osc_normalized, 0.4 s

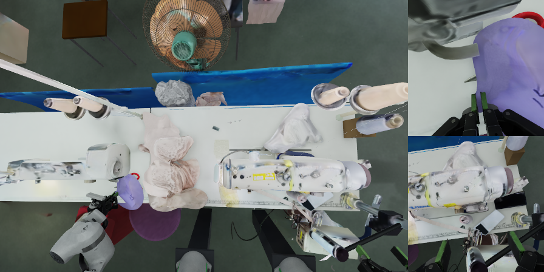R 347 -313 395, 49 0 -87, -1 -100 0, 88. L 353 699 15, 42 -5 -91, -13 -99 0, 9. Camera 625 113 912, 6 9 -99, 0 -100 -9

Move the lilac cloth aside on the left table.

[0.000, 0.000, 0.000, 0.000, 0.000, 0.000, -1.00, -0.034, 0.088, 0.529, -0.001, -0.045, 0.051, 0.99]
